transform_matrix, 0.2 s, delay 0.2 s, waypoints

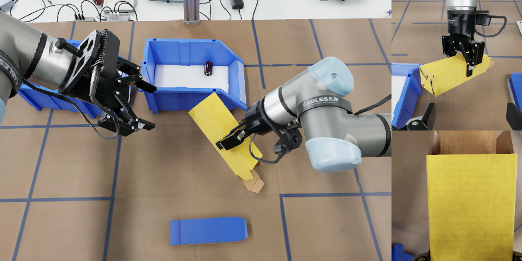R 438 -84 134, 1 53 -85, -72 59 37, 68. L 427 83 314, 0 -71 -71, -100 -1 1, 84. Camera 152 2 771, 44 -1 -90, -2 -100 0
right matrix: -0.697 -0.717 0.008 0.438 -0.605 0.594 0.530 -0.084 -0.385 0.365 -0.848 0.134; gripper: 0.068
left matrix: 0.012 -1.000 0.004 0.427 -0.707 -0.012 -0.707 0.083 0.707 0.006 -0.707 0.314; gripper: 0.084

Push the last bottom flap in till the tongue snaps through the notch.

right matrix: -0.977 -0.212 0.015 0.447 -0.191 0.906 0.379 -0.134 -0.094 0.367 -0.925 0.094; gripper: 0.050
left matrix: 0.005 -1.000 0.002 0.427 -0.709 -0.005 -0.705 0.083 0.705 0.003 -0.709 0.314; gripper: 0.085
